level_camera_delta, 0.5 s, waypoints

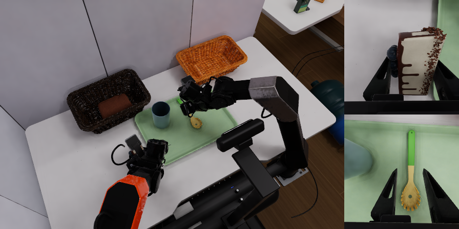R 68 882 588, -32 80 51, 85 1 52, 36. L -127 908 386, -42 65 63, 82 -3 58, 50. Camera 970, 0 85 53, 100 0 0

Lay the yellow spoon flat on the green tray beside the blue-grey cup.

R500564507499500497499 L500500500500500500459
